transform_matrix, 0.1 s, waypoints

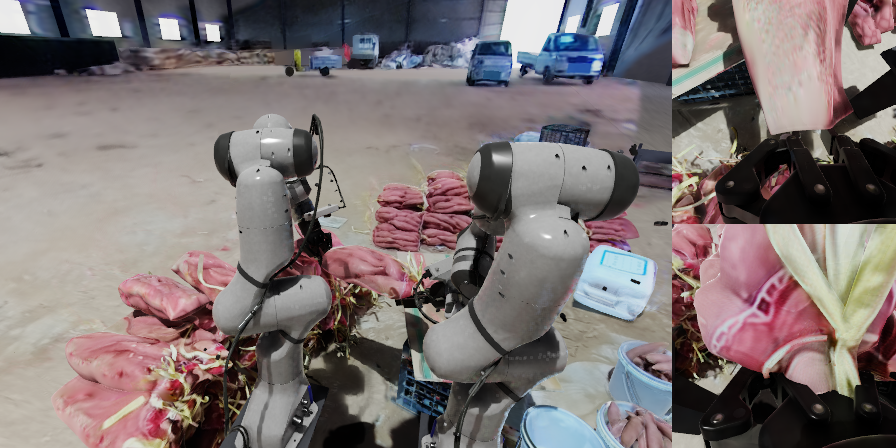R 351 -38 189, 31 80 -52, 86 -47 -22, 63. L 436 250 224, -30 -52 -80, -90 43 5, 32. Camera -520 -73 883, 86 25 -45, 28 -96 0
right matrix: 0.418 0.855 0.306 0.351 0.374 -0.469 0.800 -0.038 0.828 -0.220 -0.516 0.189; gripper: 0.063
left matrix: -0.320 -0.900 -0.296 0.436 -0.735 0.433 -0.522 0.250 0.598 0.050 -0.800 0.224; gripper: 0.032

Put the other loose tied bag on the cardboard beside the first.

right matrix: 0.423 0.861 0.281 0.365 0.304 -0.427 0.852 -0.035 0.854 -0.275 -0.442 0.228
left matrix: -0.310 -0.915 -0.259 0.435 -0.724 0.404 -0.559 0.184 0.616 0.014 -0.788 0.235; gripper: 0.033
